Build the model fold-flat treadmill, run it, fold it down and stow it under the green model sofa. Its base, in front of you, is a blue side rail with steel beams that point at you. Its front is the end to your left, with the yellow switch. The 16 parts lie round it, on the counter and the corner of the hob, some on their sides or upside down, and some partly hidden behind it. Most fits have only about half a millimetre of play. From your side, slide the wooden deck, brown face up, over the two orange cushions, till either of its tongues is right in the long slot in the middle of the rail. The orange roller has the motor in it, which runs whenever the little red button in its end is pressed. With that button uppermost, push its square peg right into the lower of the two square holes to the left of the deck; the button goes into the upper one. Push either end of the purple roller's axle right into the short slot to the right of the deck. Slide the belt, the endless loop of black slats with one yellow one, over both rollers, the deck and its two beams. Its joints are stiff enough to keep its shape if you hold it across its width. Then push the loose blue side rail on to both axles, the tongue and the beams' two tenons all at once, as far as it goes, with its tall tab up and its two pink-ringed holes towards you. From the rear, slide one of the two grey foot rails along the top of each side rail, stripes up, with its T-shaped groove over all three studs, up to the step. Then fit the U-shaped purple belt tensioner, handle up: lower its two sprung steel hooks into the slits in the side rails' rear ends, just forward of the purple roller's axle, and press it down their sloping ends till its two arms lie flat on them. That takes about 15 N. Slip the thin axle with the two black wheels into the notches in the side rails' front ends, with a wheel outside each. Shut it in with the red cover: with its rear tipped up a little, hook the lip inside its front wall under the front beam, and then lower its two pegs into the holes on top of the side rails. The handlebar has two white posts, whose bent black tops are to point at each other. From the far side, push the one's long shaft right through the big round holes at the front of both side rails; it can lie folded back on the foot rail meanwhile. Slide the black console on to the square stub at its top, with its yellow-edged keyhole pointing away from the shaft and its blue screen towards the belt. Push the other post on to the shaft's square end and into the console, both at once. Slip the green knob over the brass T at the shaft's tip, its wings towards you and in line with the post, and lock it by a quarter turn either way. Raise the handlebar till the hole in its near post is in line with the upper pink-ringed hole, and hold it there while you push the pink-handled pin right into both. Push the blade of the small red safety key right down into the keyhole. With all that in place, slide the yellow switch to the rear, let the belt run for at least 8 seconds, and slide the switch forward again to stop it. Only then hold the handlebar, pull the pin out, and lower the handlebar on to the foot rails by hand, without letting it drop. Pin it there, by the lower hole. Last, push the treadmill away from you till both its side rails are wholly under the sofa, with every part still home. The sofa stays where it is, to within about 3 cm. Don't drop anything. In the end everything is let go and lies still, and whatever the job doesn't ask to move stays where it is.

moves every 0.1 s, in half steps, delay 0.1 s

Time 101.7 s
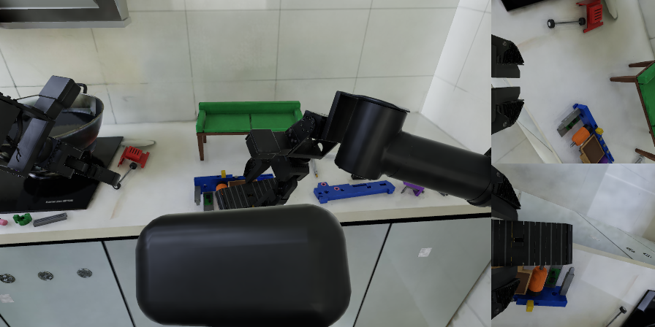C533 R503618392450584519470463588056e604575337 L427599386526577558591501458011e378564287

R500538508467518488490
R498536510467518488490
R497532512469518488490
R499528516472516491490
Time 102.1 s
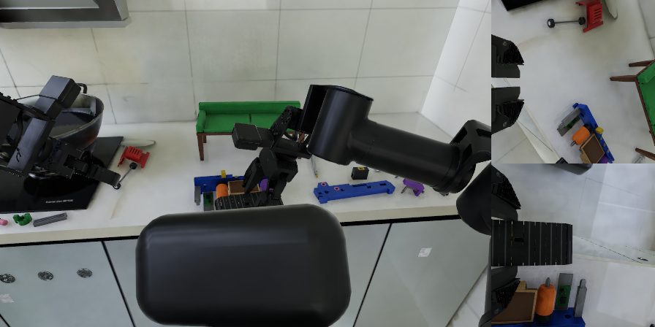C533 R503625393459591503479487597056e594574343 L427599386526577558591501458011e378564287

R499524518478514493490e457508520
R501522516482512495490
R500514508488508497490 Le500492492
R500508510496504498490 Le500490492
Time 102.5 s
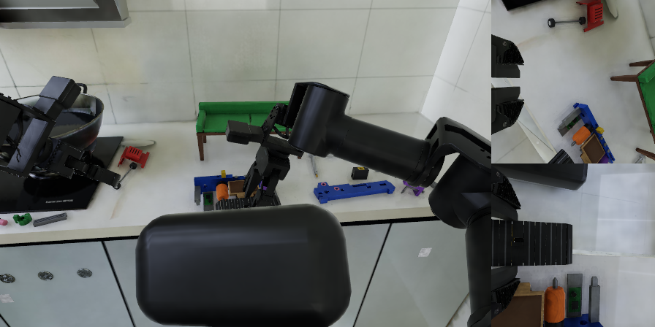C533 R502629396462592495486500599056e587574346 L427600386527577557591500458011e378563287

R500508510
R499508512
R499508512
R499510512
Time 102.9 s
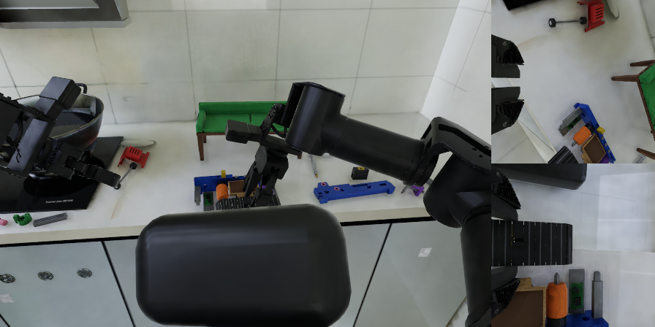C533 R502630398462593495487500599056e585574346 L427600386526577558591501458011e378562286

R500508508
R502506502
hold
hold
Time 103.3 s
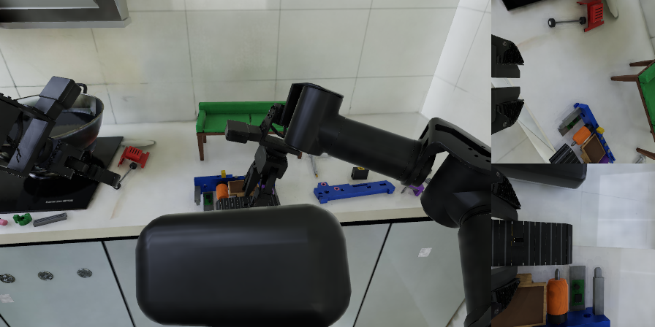C533 R502631399463593495487500599056e584575347 L427600386526577558591501458011e378562286

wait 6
R498502502
R498502502498500502490
R498502508
R499500512
R497498512
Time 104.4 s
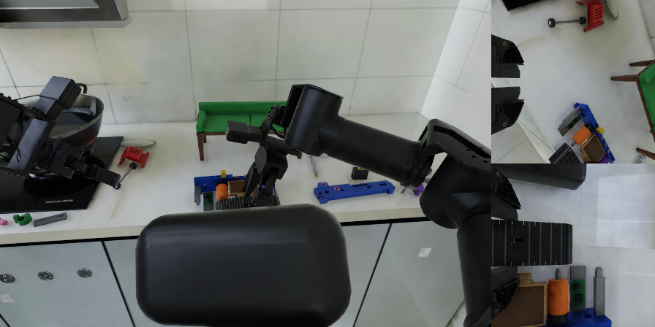C533 R502631400462592494487501599056e584575347 L427600386526577558591501458011e378562286

R497498512
R497498514
R499498512
R499498512
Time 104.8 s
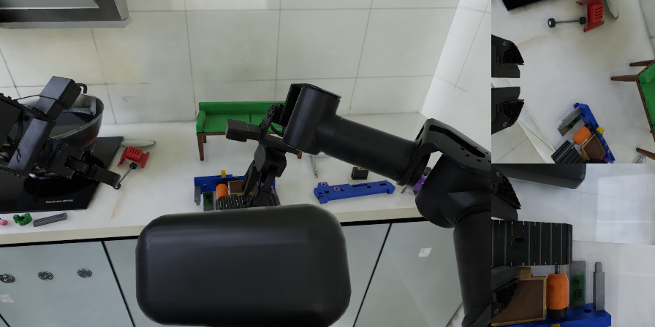C533 R502632402462592494487501599056e582575347 L427600386526577558591501458011e378562286

R497498514
R497498514
R499498514
R499498514
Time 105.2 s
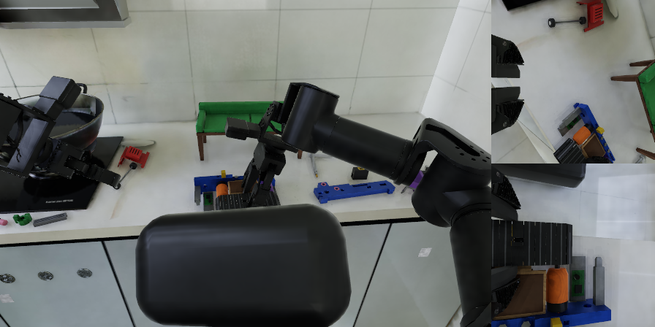C533 R501631404462592494486501599056e581575348 L427600386526577558591501458011e378562286

R499498514
R499500514
R501502516
R500500500
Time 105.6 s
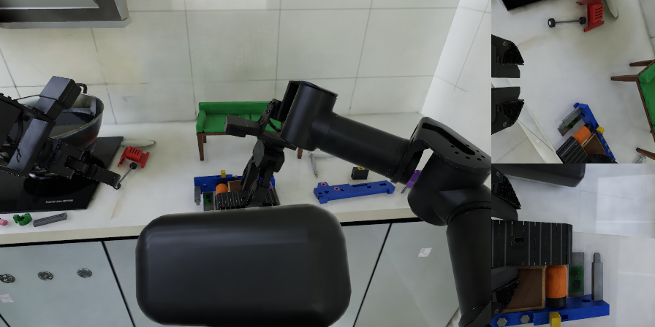C533 R500631406461592493486501599056e579575348 L427600386526577558591501458011e378562286

R500500500500500500490
hold
hold
hold
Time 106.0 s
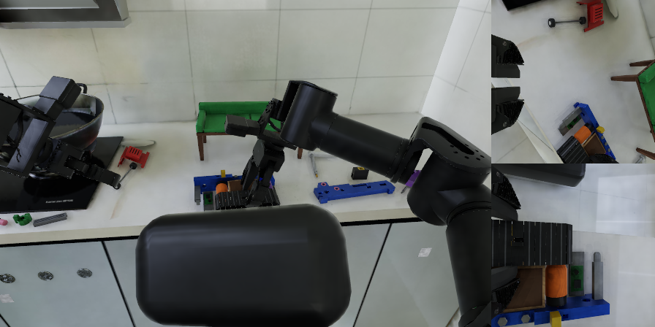C533 R501631406462592494486501599056e579575348 L427600386526577558591501458011e378562286

hold
R500500506
R499500512
R501500514504500498490
R503500512
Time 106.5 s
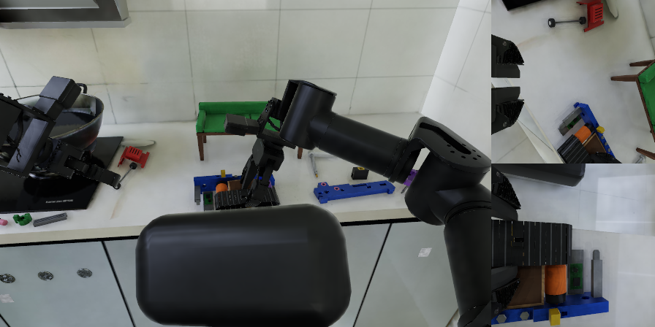C533 R500631407462592494486501599056e578575348 L427600386526577558591501458011e378562286

R501500512
R499500514
R501500514
R501500512
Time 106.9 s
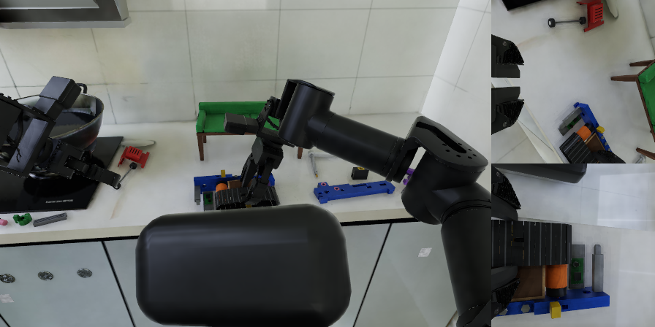C533 R500631410462592495486500599056e576575349 L427600386526577558591501458011e378562286

R501500514
R499500512
R499500512
R499500514
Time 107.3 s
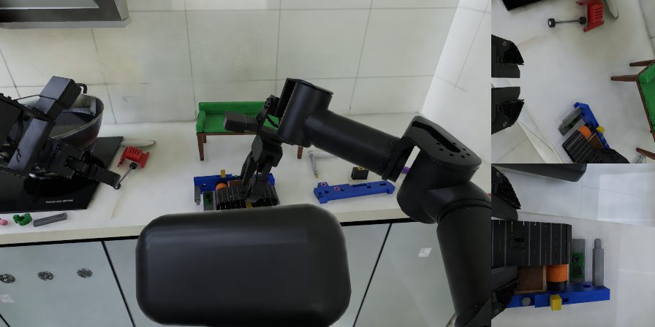C533 R500631411462592495486500599056e575574349 L427600386526577558591501458011e378562286

R501500512
R501500512
R501500514
R499500512
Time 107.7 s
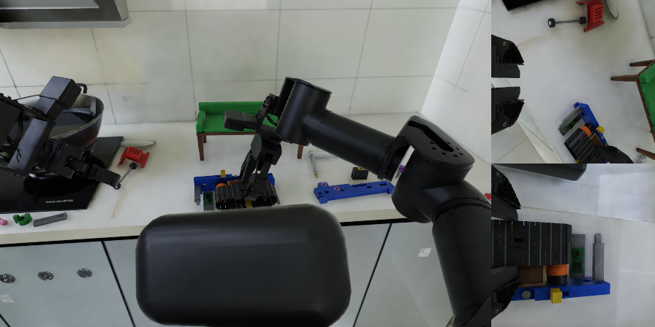C533 R500631414462592495486500599056e572574349 L427600386526577558591501458011e378562286

R499500512
R499500514
R501500512
R502500508
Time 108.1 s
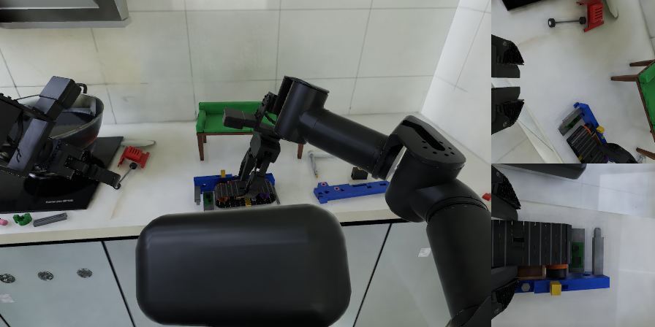C533 R499631416462592495486500599056e570574350 L427600386526577558591501458011e378562286

R502500504
hold
hold
hold
R502500500500500500514
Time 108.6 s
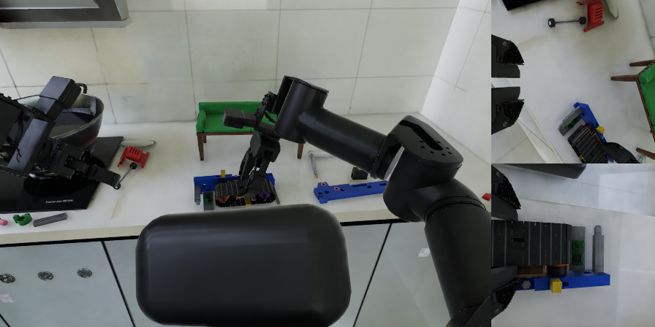C533 R499631417462592495486500599056e569574350 L427600386526577558591501458011e378562286

R502500500500500500514
R502500500500500500512
R500498500500500500507
hold
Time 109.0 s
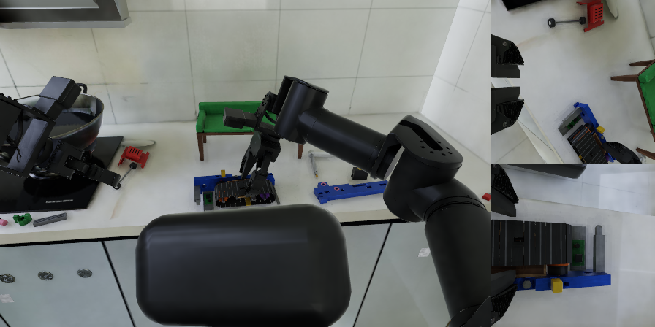C533 R500631417462592495486500599069e569574350 L427600386526577558591501458011e378562286

hold
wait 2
R504486500
R510472502
R518454505
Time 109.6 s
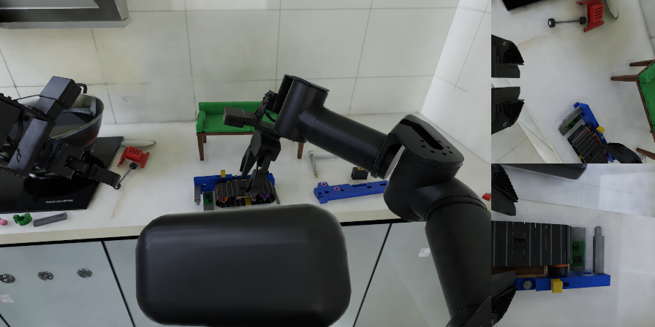C533 R500629416462592494486500599069e570573350 L427600386526577558591501458011e378562286

R522446505
R542440510502500494500
R560438511503498488500
R571454513503498488500
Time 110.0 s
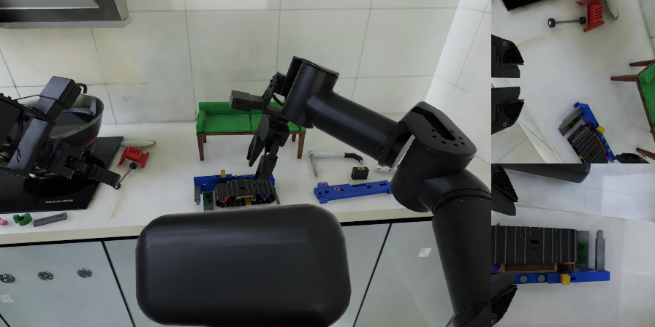C533 R506619417465594494485500599069e571568349 L427600386526577558591501458011e378562286

R571472513502500490500
R574482512503500488500
R572486509502498490500
R572490509502498490500
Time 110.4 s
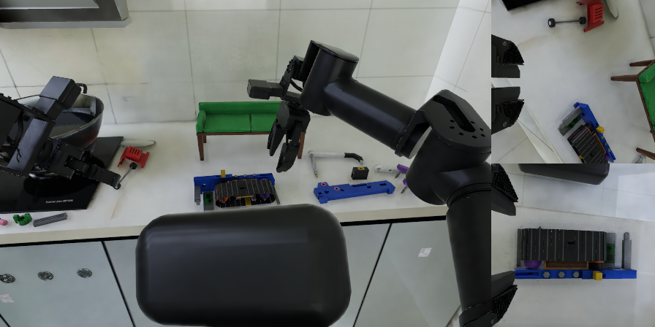C533 R521613419473596495484500599069e576564347 L427600386526577558591501458011e378562286

R576494510502500490500
R572498509502500490496e527482489
R574502510502500492500e527482489
R576504510502498490500
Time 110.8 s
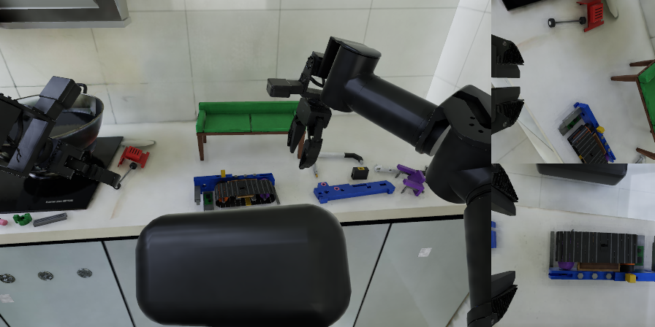C533 R537612421480598497483500598067e582562345 L427600386526577558591501458011e378562286

R578506510500500490500
R574510510500500490500
R572512509502500490500
R572516507502498490500
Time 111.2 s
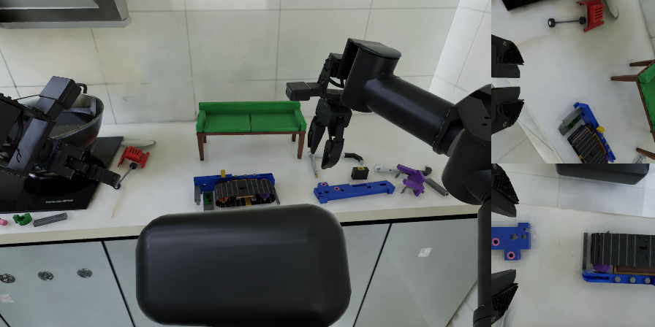C533 R553614424487599498482500598066e587561344 L427600386526577558591501458011e378562286

R570520507500498490500
R570524507500498490500e514496493
R542518504e508492494
R540518504500500492500
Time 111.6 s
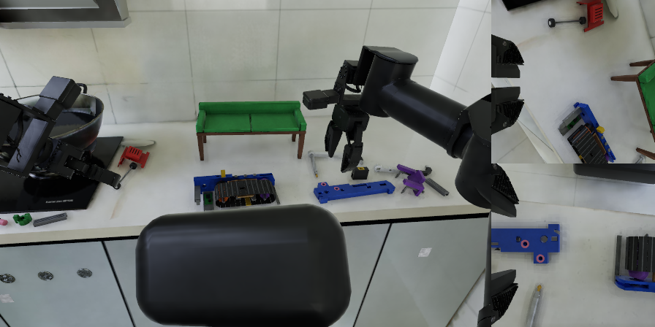C533 R565618425494600498481500598066e590562343 L427600386526577558591501458011e378562286

R534524506502500492500
R536528506502500492500
R528524501
R520520501500498496500
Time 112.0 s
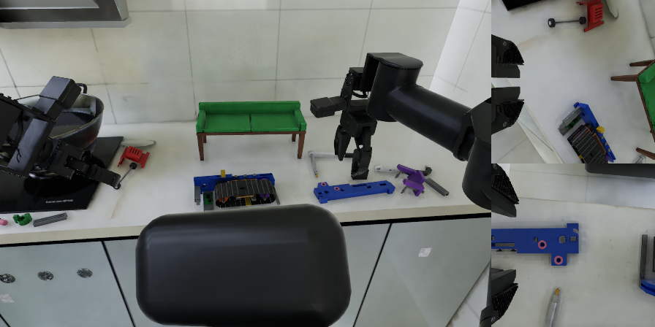C533 R571621426498600500480500598066e592562342 L427600386526577558591501458011e378562286

R516520501
R508518500
R504516498e496494500
R504516500e496492500
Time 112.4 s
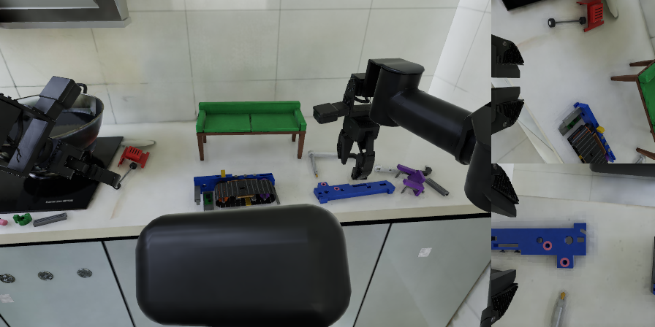C533 R573625426499600500480500598066e593563342 L427600386526577558591501458011e378562286

R508512500
R504512500500500498500
R504512500
R502510500
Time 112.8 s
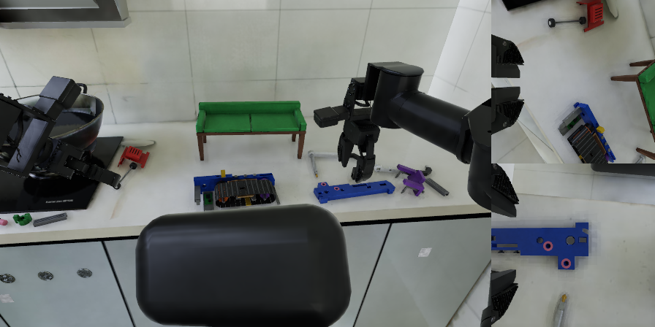C533 R575627426500600500480500598066e593562342 L427600386526577558591501458011e378562286

R500506500
hold
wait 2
R500522498
R500538496
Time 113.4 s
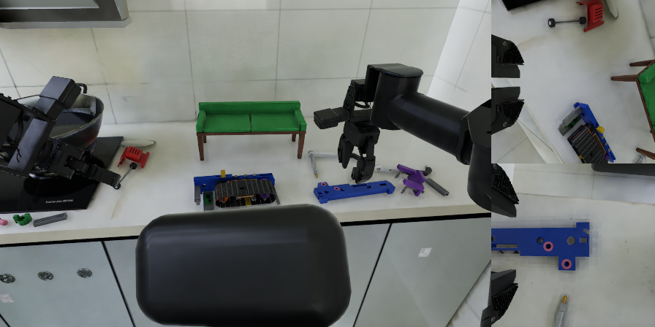C533 R574629426500600501480499598066e593563342 L427600386526577558591501458011e378562286

R500540492
R500532494
R500526498
R500522498
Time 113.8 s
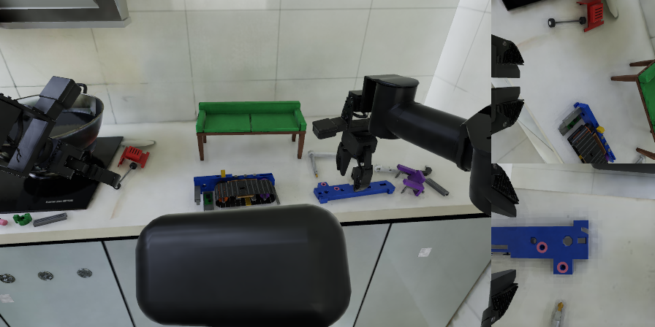C533 R575635426500600500480500598066e594565342 L427600386526577558591501458011e378562286

R500518498
R500514498
R502514498
R502514498
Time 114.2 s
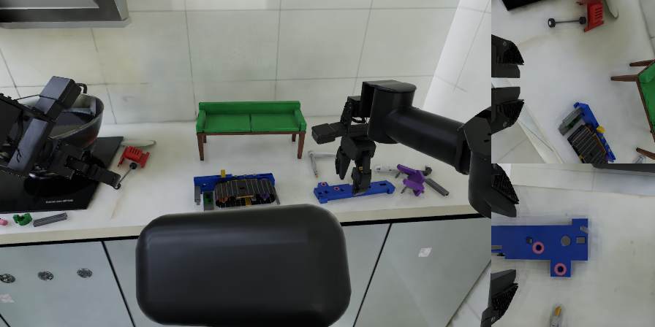C533 R574638426500600500480500598066e594566342 L427600386526577558591501458011e378562286

R500516498
R500514498
R500508498498500500460
R500504498498500500460
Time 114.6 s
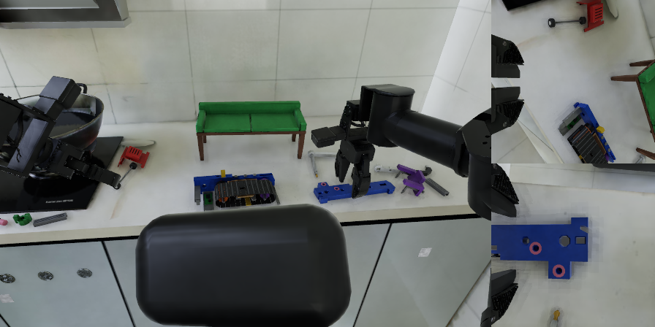C533 R575640426500600500480500598060e594567342 L427600386526577558591501458011e378562286

R500502500500500500460
R500500500500500500460
R500500498500500500460
R500502498500500500460
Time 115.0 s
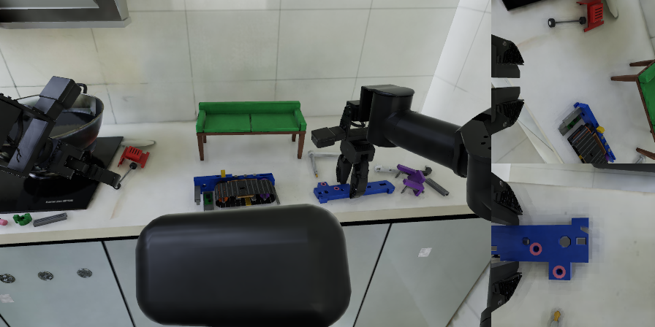C533 R575640426500600500480500598044e594567342 L427600386526577558591501458011e378562286

hold
hold
hold
hold
R498472500 L513466489504504496518
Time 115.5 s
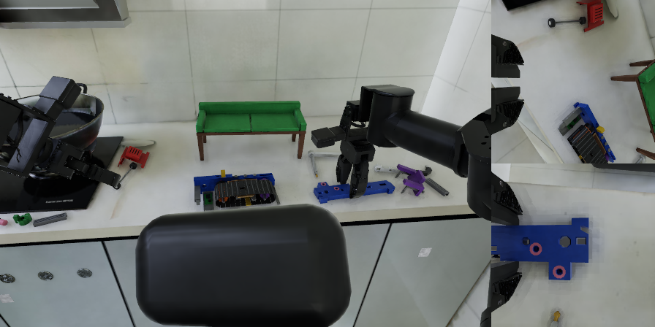C533 R575640425500600500480500598044e594566342 L427600386526577558591501458011e378562286

R498442498 L527432477508506494518
R492440502510496504490 L543424476510506494514
R486454501518492509490 L551440482510506496506
R486468495519490511490 L557452483508506496500
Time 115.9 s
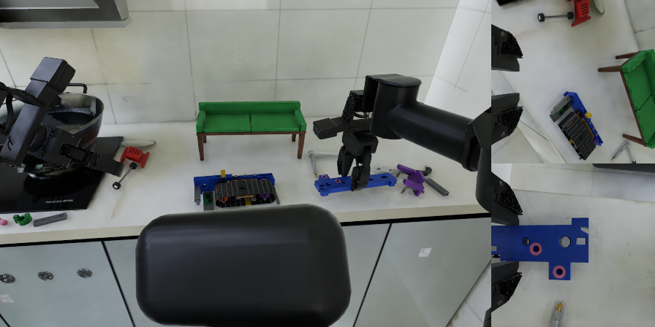C533 R574632425498600505478495597044e598563339 L435588382531573561589500454028e378560285

R486476497514492507490 L537468490506504498500
R482474495514492507490 L540472492506504498500
R476470495517490511490 L552470493506504498500
R476466491519490513490 L567466487506506496500
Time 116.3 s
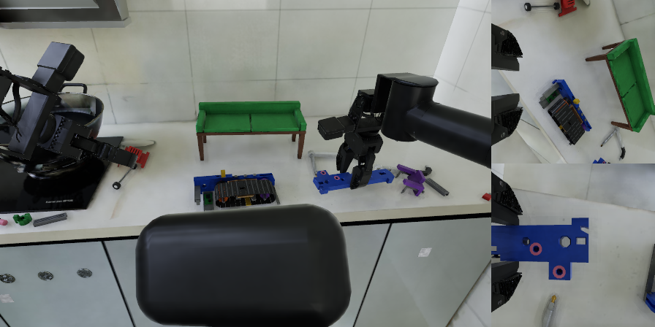C533 R572628424492598515473483595044e606562334 L444581380534569563588501452029e379557285

R482476495514494507490 L540478492
R478474493514492507490 L542482494504504498500
R472468491517490511490 L558478497504504498500
R471464489521490511490 L572476493506506498500
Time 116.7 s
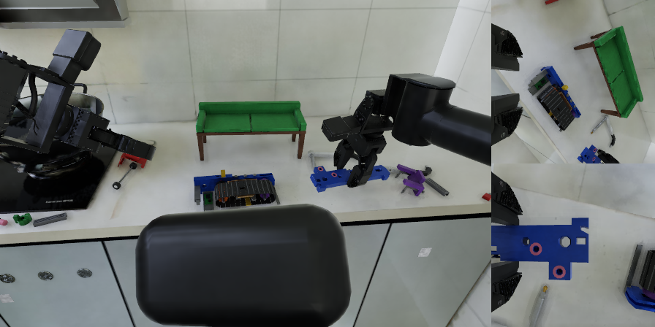C533 R568624422484596525469471591044e612562328 L455576379537567565586501450029e381554287

R476474493514492507490 L546484496
R472474491514492507490 L546490498504504498500
R466468490519492511490 L560486503506504496500
R463462484521490511490 L574486500506506496500
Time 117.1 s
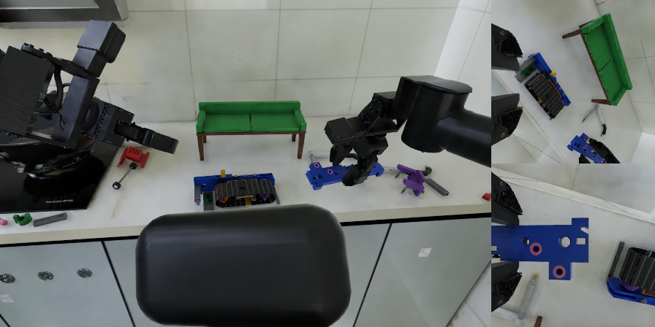C533 R563620420477591535467459585044e618563322 L466572379540563567585502448029e383552291

R475474489514492507490 L546492498e511498525
R471472489514492509490 L546500506504504498500e513504531
R461464486519490511490 L561504515506506496500
R457462484521488511490 L565506515506508496500
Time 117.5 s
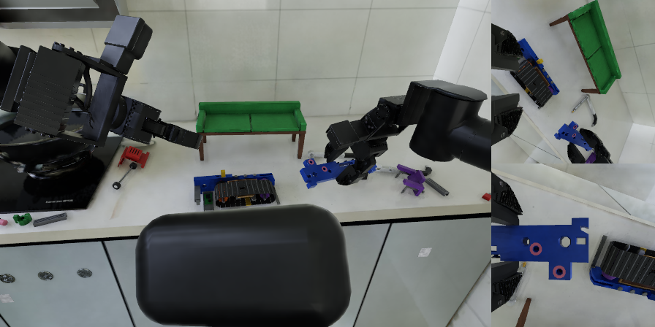C533 R557615417469585543465448578044e622564317 L477571381543559568584502445029e386550296

R449458480523488511490 L549512518504504498500
R443456477527486513490 L537518524
R455464482521488511490e515520481 L523518515
R455468480519490511490e513520483 L508510506
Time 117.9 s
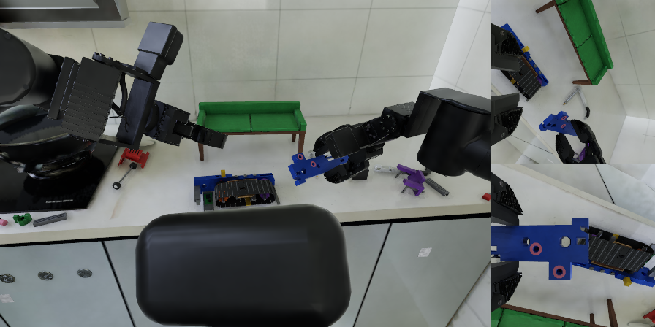C533 R547608414459574553464433565044e626567312 L486573384545558568582503443029e389550301

R445462479523488513490 L500502504
R453468480519490511490
R455468482519490511490 L498502504
R445464479523488513490 L496502504
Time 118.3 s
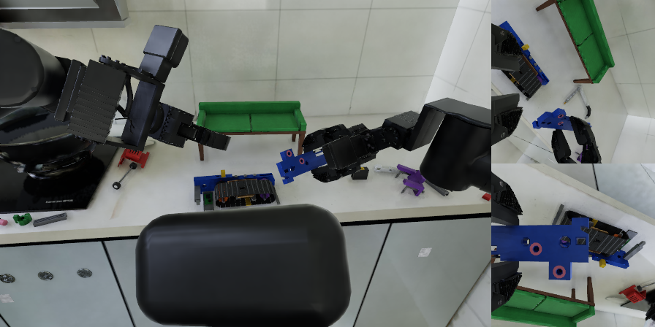C533 R538603410450562560466422553044e628569309 L486573384545558568582503443029e389550302

R453470482520490509490 L498502502
R453472480520488509490
R445464481525488513490
R457474484519490511490
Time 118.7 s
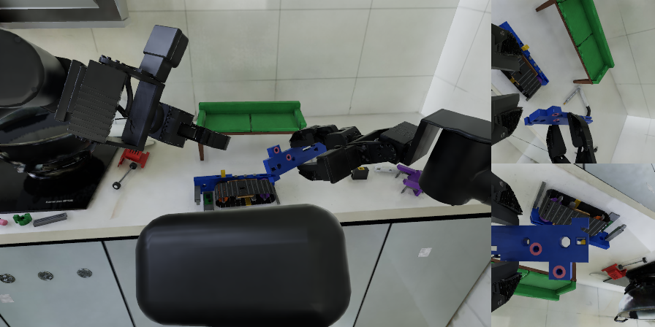C533 R527596407440547565470412536044e629571307 L486573384545558568582503443029e389550302

R455476482519488511490
R445468483525488513490
R459480484516490509490
R457482486518490509490
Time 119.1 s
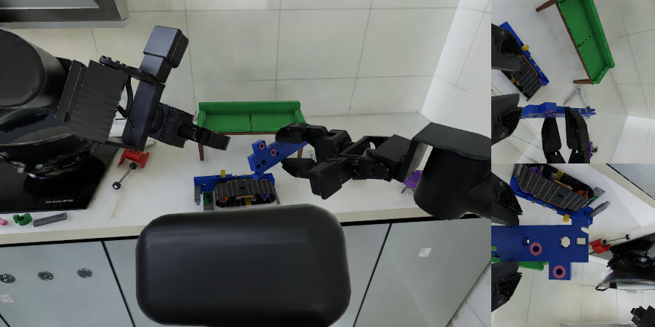C533 R518592403432534565474406522044e629572308 L486574384545558568582503444029e389550302

R448470489527488513490
R437474485529484515490e489520523
R445478487527484515490e487522525
R466486494515490511490
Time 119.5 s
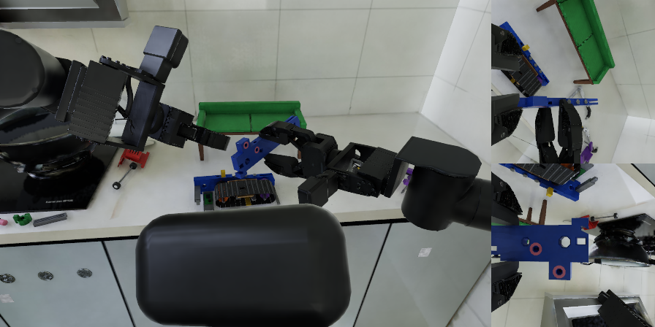C533 R507586401423512563484401499044e627574312 L486574384545558568583503444029e389550302

R476486503514492509490
R472480505520492509490
R472486503518492509490
R484494503510494506490
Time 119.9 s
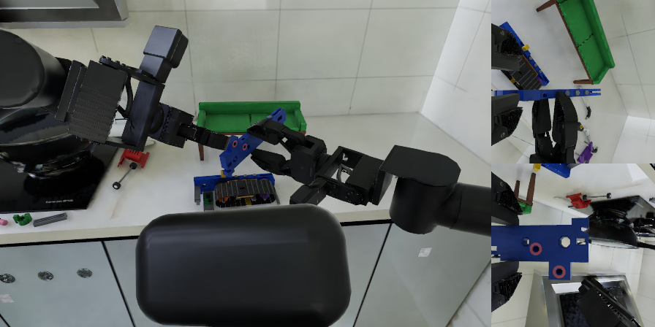C533 R501583401419500559490401487044e625576315 L486574384545558568583503444029e389550302

R490494508
R488492507
R488490505
R490488508
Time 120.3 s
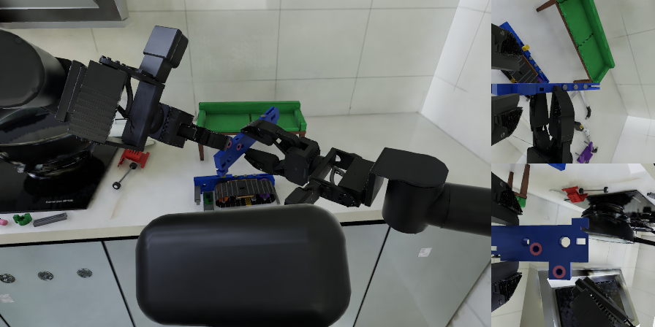C533 R499583401418499557492401486044e623576318 L486574384545558568583503444029e389550302

R490486508
R490486508
R492486508
R496488506
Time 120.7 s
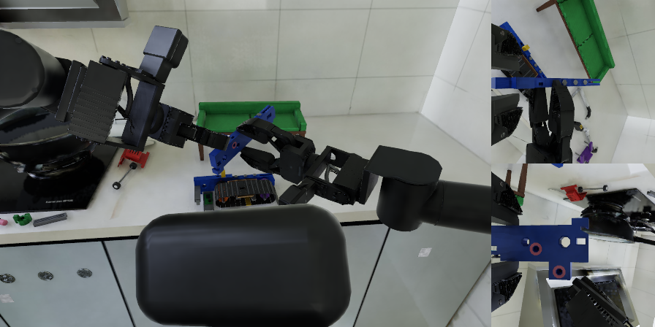C533 R496583402418499557491401486044e622576320 L486574384545558568583503444029e389550302

R500488504
R500490504
R500490504
R502490504
R502490504
R502490502
R502490502
R500490502
R500490502
R502492502
R502492502
R500490502
R500490502
R500492502
R500492502
R500490502
R500490502
R500492502
R500492502
R500492502
R500492502
R500490502
R502492502
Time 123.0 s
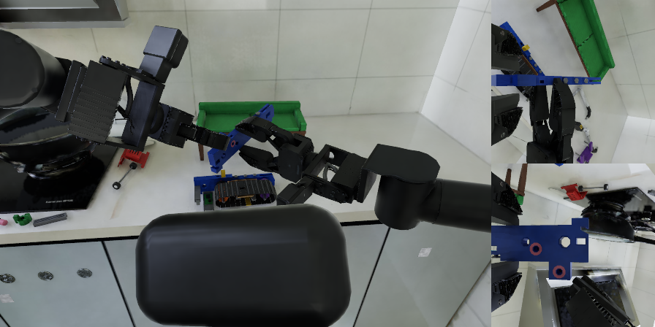C533 R496582403418499558492401486044e622575320 L486574384545558568583503444029e389550302

R502496502
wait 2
L507512514
L513520527498502500500
L513524525
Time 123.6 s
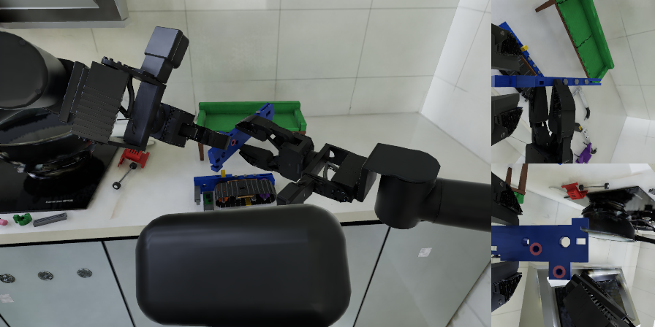C533 R496582403418499558492401486044e622575320 L487575387545558568582502443029e390550303

L511518519
L511516515
L511514513
L509512512
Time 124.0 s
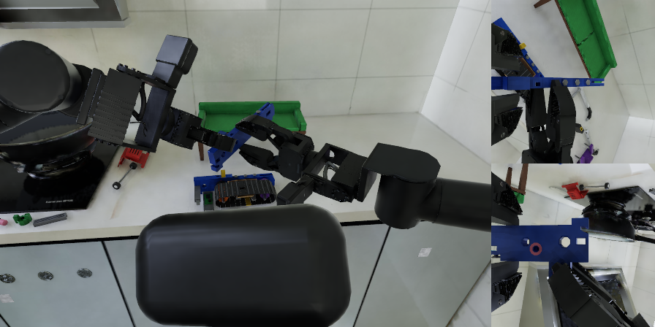C533 R496581403418499558492401486044e622575320 L489578390545558568582502443029e392551306

L508508508
L508508508
L510508508
L510510510
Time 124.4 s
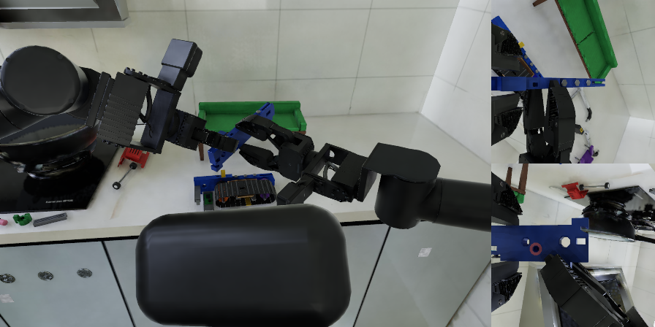C533 R496581403418498558492401486044e622575320 L490580392545558568582502443029e393551308

L506506506
L504502502
hold
hold
